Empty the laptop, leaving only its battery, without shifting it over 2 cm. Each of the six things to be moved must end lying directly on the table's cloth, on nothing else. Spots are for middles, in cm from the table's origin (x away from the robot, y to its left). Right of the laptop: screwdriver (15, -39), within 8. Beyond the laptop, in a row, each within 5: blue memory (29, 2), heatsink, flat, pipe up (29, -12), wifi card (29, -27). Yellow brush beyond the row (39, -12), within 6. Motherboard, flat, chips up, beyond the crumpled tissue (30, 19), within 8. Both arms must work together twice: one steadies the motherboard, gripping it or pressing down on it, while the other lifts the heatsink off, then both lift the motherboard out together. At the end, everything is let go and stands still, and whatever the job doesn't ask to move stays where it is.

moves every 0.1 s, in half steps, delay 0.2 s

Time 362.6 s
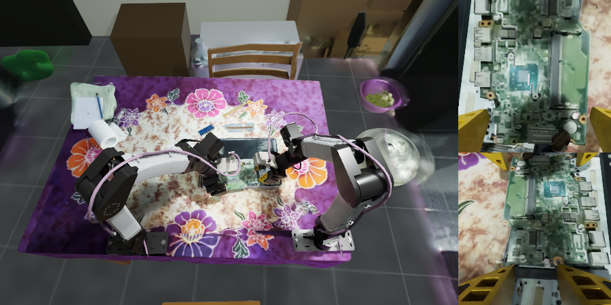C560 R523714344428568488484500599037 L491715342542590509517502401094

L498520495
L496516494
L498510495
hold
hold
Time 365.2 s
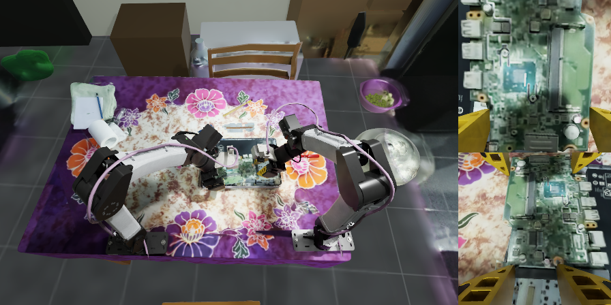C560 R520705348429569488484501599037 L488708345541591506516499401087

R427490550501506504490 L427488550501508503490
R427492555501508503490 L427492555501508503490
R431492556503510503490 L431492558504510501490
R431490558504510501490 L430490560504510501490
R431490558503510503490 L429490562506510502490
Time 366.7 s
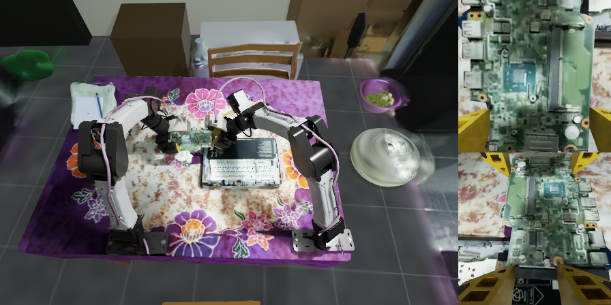C560 R480705379427569498497500600037 L447708380543590501503500400087

R428492547499508502490 L428494547499508502490
R428492547499508502490 L428494547499508502490
R431494545497508501490 L431496544497508501490
R434508542497506501490 L435510541497508503490
R442520537 L441522534497506503490
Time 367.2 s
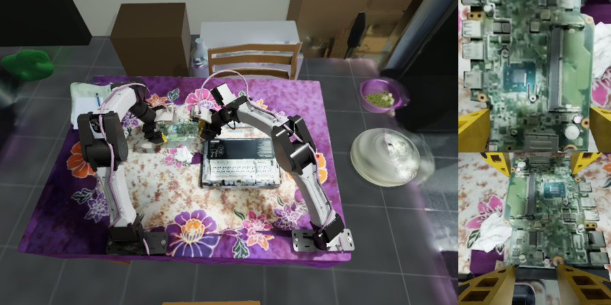C560 R466706390427568502501499600037 L433709393543590501499501400087

R449528529 L449530524495504502490
R464520517 L464524513495504502490
R475518510 L475520506
R483514505 L483516500
R485514505 L487516502
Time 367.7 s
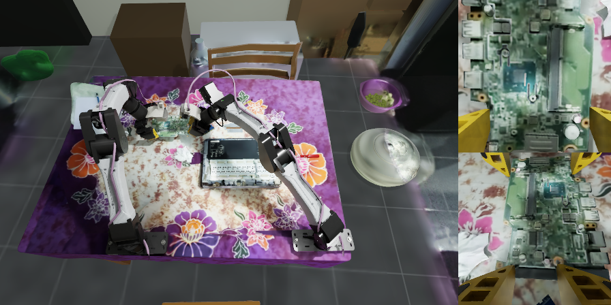C560 R456713398427569502503499600037 L424716401543590499497501400087

R487516508 L486516504
R488514509 L488514504
R489510507 L489512502
R492508506 L491508501
R491510507 L490510503
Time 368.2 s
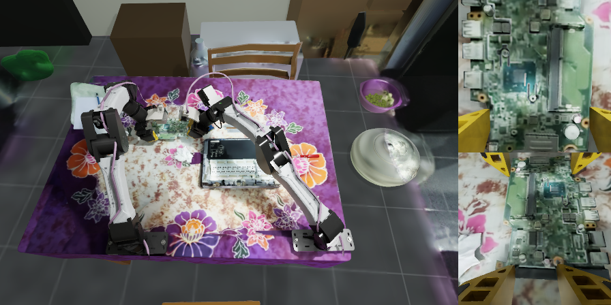C560 R455717398428569501503501600037 L422721401543590498497499400087

R491514507 L491514501
R492514506 L491514501
R492510504 L492512499
R492506504 L492506499
R492502504 L492502497
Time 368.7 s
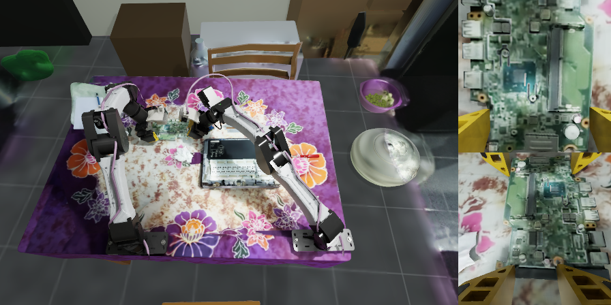C560 R454719398428569502503501600037 L422722402543590498497500400087

R492500504 L492502497
R492500504 L492502497
R493500502 L492502497
R493498502 L493500495
R496498501 L495500496
L498500495
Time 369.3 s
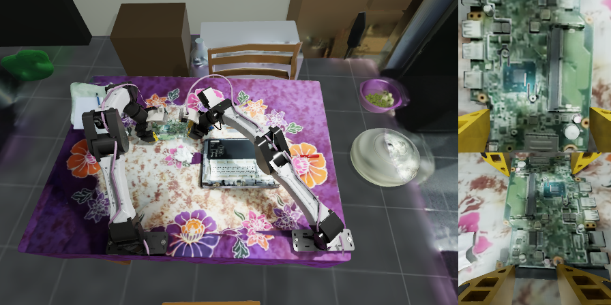C560 R454720398427569502503500600037 L422723402543590499496500400087

R499496502
R499496502
R499496502
R499496502
R499496502
hold
R499496502
hold
R499496502
R499494502502502501514 L499498497499502502514
R499494502502502501510 L499498497499502502508
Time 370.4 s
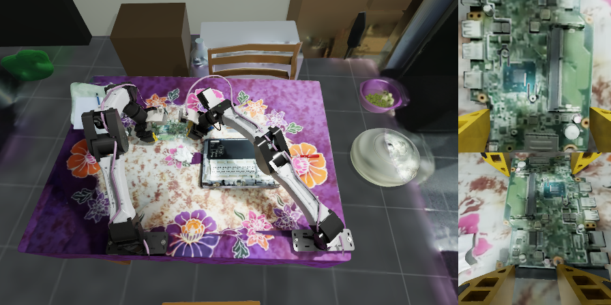C560 R453720398427569502503500600037 L421723402542591499496500400087

R499486504504502501506 L500488500502498501506
R502476501 L502476505503492499500
R504452501506500502500 L500452511509490499500
R501428503509500503500 L502428520515490499500
R504402499514500507500 L504400518522490499500
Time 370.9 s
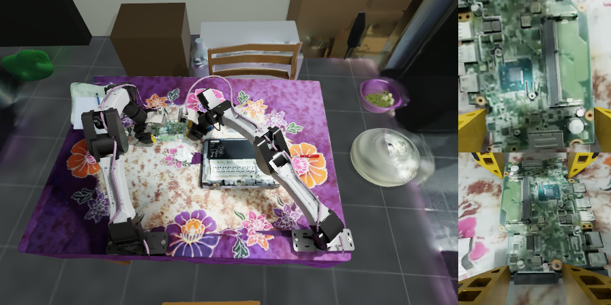C560 R453720399426567503505500600047 L420724401540592497491501400094

R508380496518500510500 L505384517527488497500
R519370490519500511500 L507388498525488496500
R521368488524498515500 L507400486523488495500
R522390485521498512500 L506426483519488494500
R518414485519498511500 L505442487517488495500
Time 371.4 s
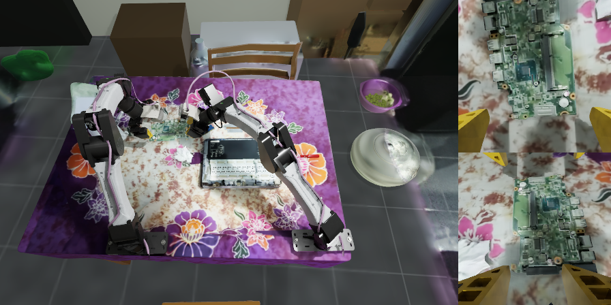C560 R455710396425566505505498600047 L420709400538592507490512401094

R510440495516498508500 L503462503513488494500
R506460500513498505500 L502472513511488493500
R502466505511498504500 L502478520509488493500
R503468503511498504500 L500478517507488492500
R503470503509498503500 L500476517507488492500
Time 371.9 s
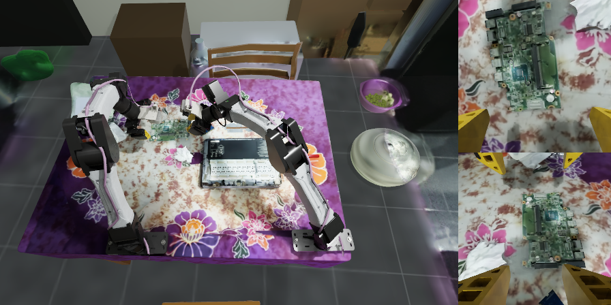C560 R457701393422562508505494600047 L421703395537592512489517402094

R504468501509498503500 L500476517507488492500
R502464505509498503500 L503476516507488492500
R503468503509498503500 L505478515505490493500
R501482504 L507482511505492493500
R501498503 L506490508501496496500
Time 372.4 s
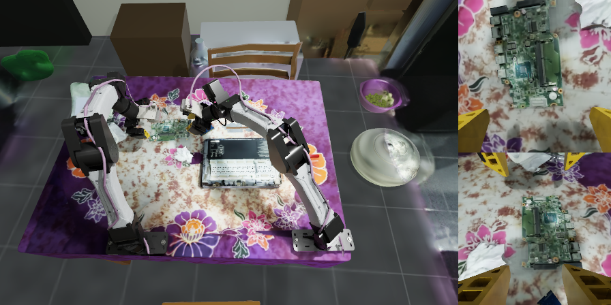C560 R457698394421561509505491600047 L420702396537592515492519402094

R502510501 L504494506
R500512500 L501496504
R500512500 L502500501
R500510500
R500510500
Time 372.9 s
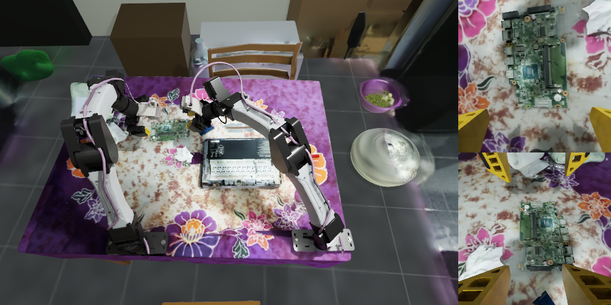C560 R457695394420560510504488599047 L420700398539590517495521402094

R500510500
R500510500
R500510500
R500510500
R500510500
R500510500
R500510500
R500510500
R500510500
R500508500
R500508500
R500508500
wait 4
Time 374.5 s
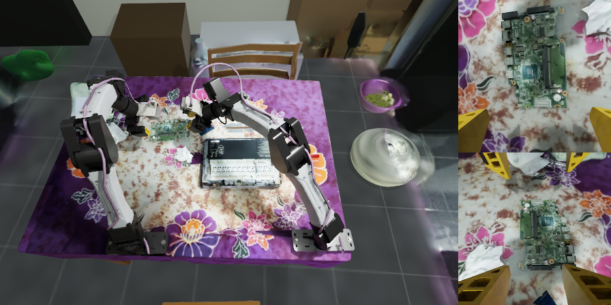C560 R457697394421560510504489599047 L421700397539590517495520402094

hold
hold
hold
hold
hold
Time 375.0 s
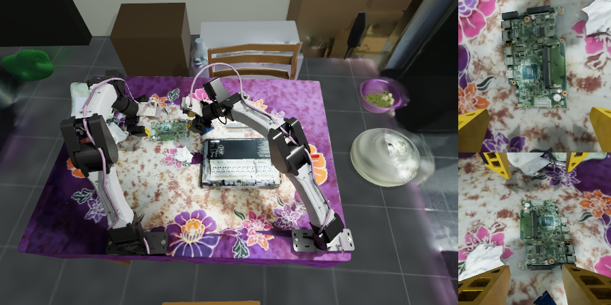C560 R457697394421560510504489599047 L421700397539590517495520402094

done
